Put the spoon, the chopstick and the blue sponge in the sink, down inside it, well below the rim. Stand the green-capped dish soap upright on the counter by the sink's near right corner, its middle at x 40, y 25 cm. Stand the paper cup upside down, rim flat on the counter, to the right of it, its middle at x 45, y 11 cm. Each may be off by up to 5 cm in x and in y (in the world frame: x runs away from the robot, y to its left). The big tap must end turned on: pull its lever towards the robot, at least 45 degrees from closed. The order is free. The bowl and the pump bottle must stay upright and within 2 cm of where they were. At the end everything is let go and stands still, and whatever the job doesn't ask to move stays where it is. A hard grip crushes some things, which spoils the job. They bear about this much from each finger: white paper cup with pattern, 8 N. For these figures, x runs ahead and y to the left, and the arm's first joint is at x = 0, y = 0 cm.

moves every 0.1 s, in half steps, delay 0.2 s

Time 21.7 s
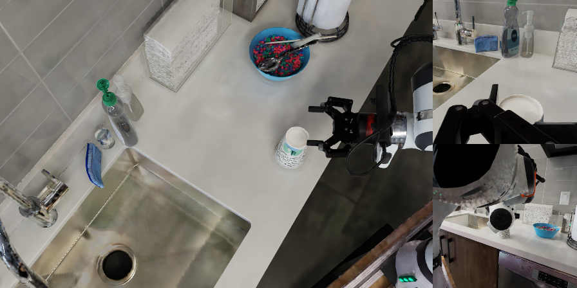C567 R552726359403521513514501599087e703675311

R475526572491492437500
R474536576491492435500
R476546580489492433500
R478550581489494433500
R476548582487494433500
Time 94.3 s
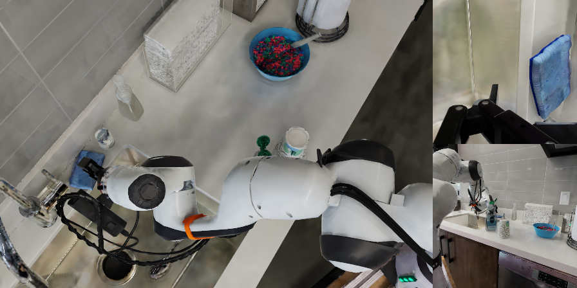C567 R420763336448579533434438543087e558671294

R481536515
R487530509
R491528507
R496526506
R498518506
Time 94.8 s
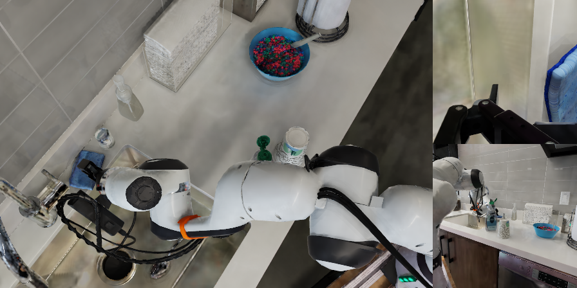C567 R417771338448578534435438543087e556680295

R498512506
R500508506
R500506506
R510506499
R521506493
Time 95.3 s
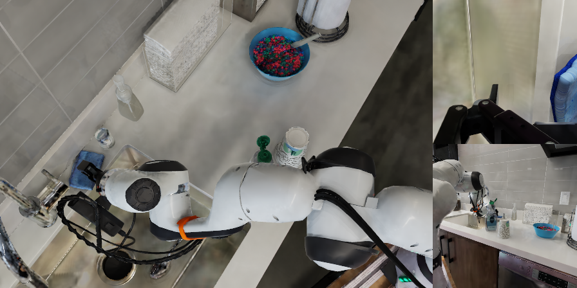C567 R417773338447578534435437543087e555682295

R527506488
R533506484
R537504483
R537504483
R542504481
R544504479
R546504479
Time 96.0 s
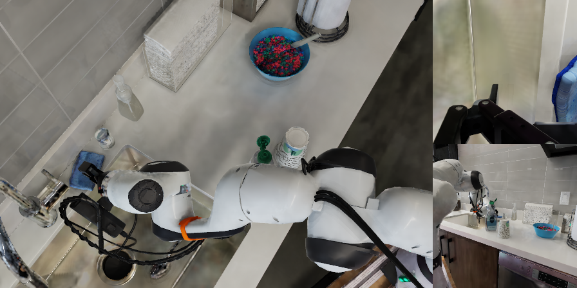C567 R417773337447578534435437542087e555681294

R546504479
R543504483
R539504487
R535504491
R533504492
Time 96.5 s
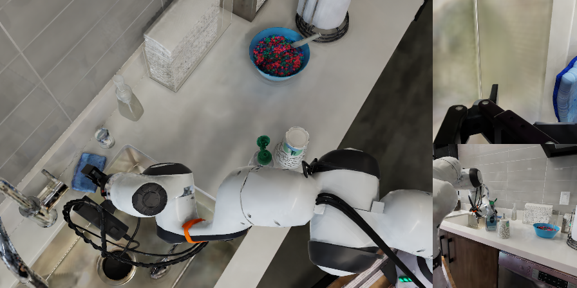C567 R420773335447578534435437543087e556678293

R531504492
R531504492
R529504494
R526508496
R522510500
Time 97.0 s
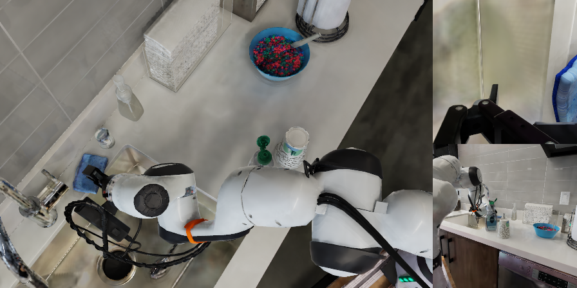C567 R421772334447578534435437542087e556676292

R514512501
R508510503
R502508502
R498506502
R498506502
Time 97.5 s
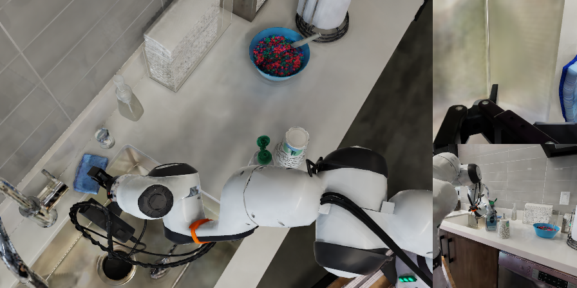C567 R424773334448579533434438543087e557673292

R498498502
R498490502
R498474502
R498458502
R502446498506500502500
R506438496510498505500
R515436489515496511500
R519436481521492516500
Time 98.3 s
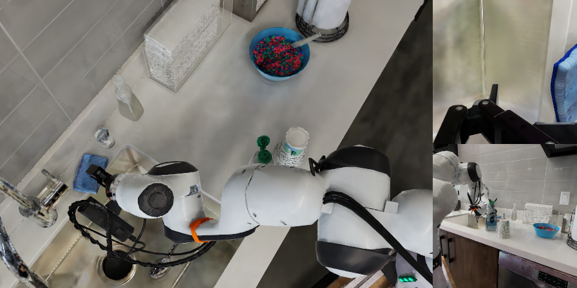C567 R424768334447577535435436541087e558671289

R522442478523492518500
R524446476523492518500
R516460479515494513500
R505476482508494507500
R495490486504496504500
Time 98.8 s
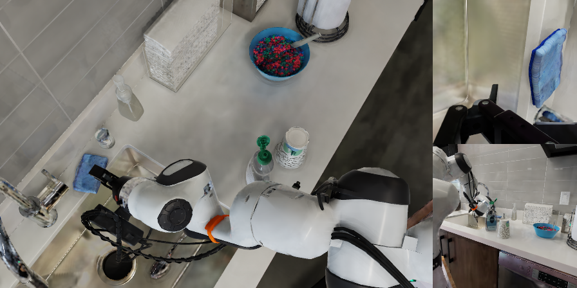C567 R428758332438566543441425529087e559666278

R489494491e497508488
R485492491502494502500
R483492487502494502500
R483496487502494500500
R485498491
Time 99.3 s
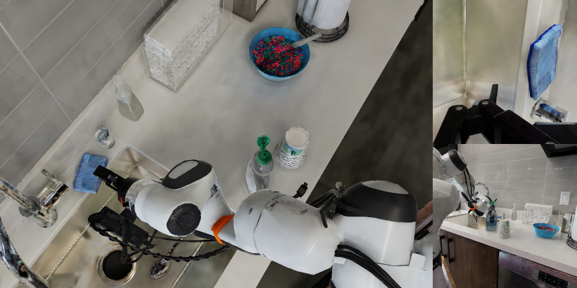C567 R429757332437565543441424529087e560664273

R488498495
R490500497
R490502499
R492504499
R494504502
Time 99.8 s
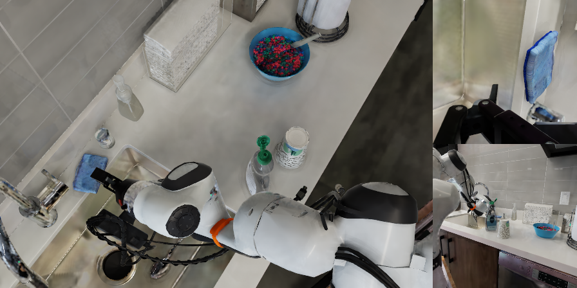C567 R428756331437565543441424527087e560665273

R498502504
R498500506
R500500504
hold
hold
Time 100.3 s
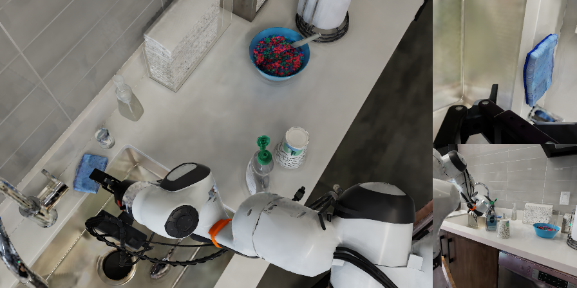C567 R427757331436564542441424527087e559666273

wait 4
R488500493
R473502484
R465506483
R461510487e486536497
R462516497e484542499
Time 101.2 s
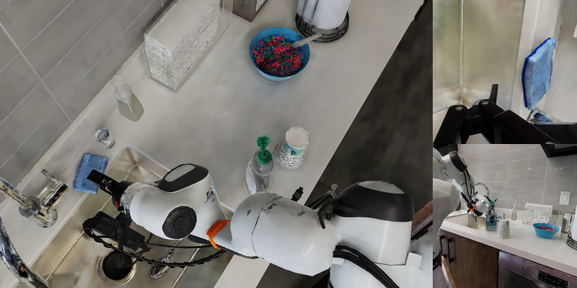C567 R425757328436565542441424527087e559667274

R466522503
R474520504
R479518510
R481514513
R481512513
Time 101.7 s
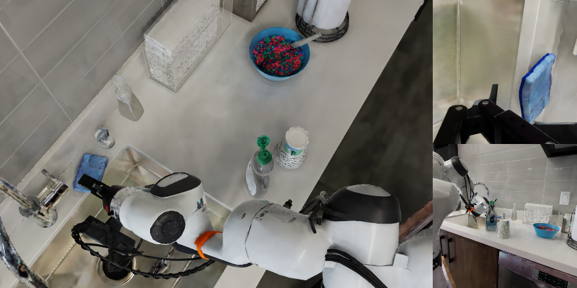C567 R420759328436565542441424527087e557672274

R481512511
R481514509
R483512507
R488510505
R492506503
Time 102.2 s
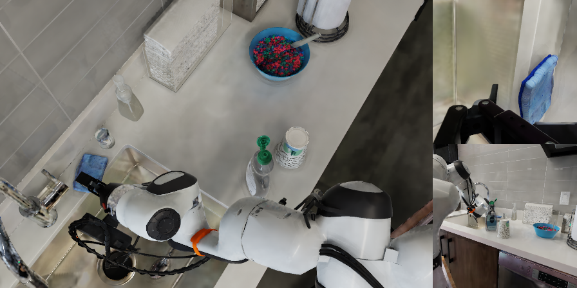C567 R418761330436565542441424527087e556675276

R494504502
R496502500
hold
hold
hold
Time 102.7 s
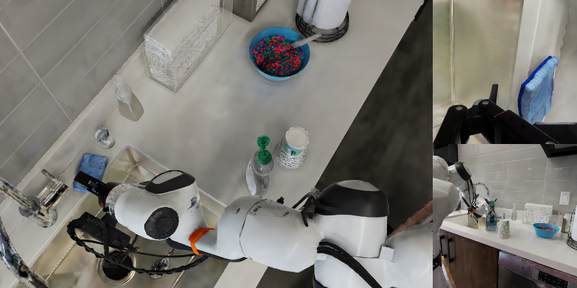C567 R417762330436564542441424527087e555676277

hold
hold
hold
hold
hold
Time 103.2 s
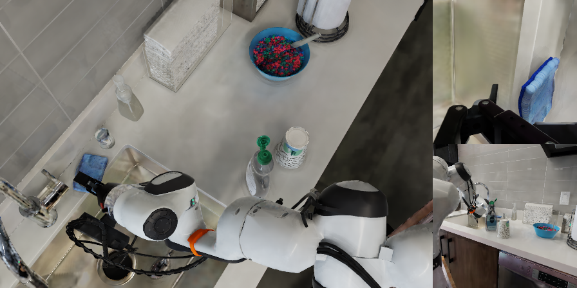C567 R416762330437565542441424527087e555677277

R500500500500500500460
R500500500500500500460
R500500500500500500460
R500500500500500500460
R500500500500500500460
R500500500500500500460
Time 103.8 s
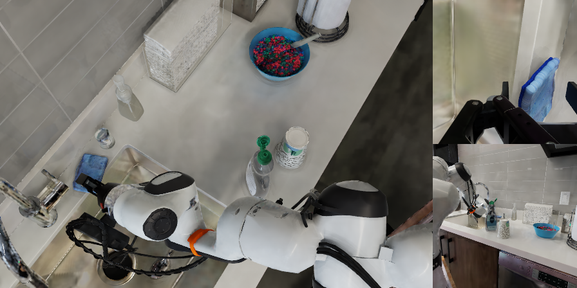C567 R416762330437565542441424527062e555677277

R500500500500500500460
R500500500500500500461
R500500500500500500470
R500500500500500500479
R502500500500500500487
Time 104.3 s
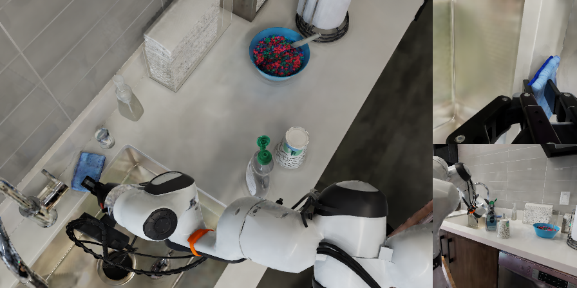C567 R416762330437565542441424527013e555677277

R504506500500500500488
R506508500500500500489
R506508500500500500489
R506508500
R506508500
R506508500
R506508500
R506508500
R506508500
R506508500
R506508500
R506506500
R506504500
R506494500
R506484500
R506470500
R506458500
R508446501
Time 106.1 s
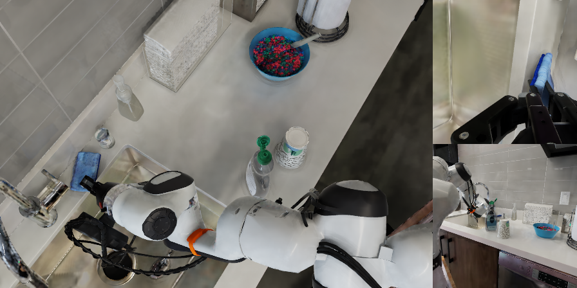C567 R416761330436564542441424527011e555677277

R510440499500502498491
R526438496500502496493
R541440493498502496495
R553438488498502496495
R559434484498500496495
